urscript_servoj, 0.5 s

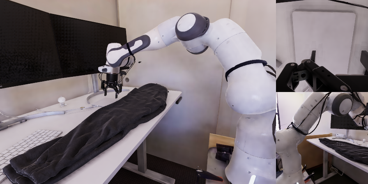R joints -40 39 37 -81 -22 122 -101, 740 -153 43, 15 3 -99, -97 -18 -16, 79. Camera 148 534 297, 47 -85 -25, -88 -47 -4
servoj([-0.6950, 0.6884, 0.6392, -1.4095, -0.3774, 2.1380, -1.7614])
rq_move(26)

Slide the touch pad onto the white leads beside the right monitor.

servoj([-0.6720, 0.7250, 0.6108, -1.4033, -0.3996, 2.1750, -1.7275])
rq_move(24)
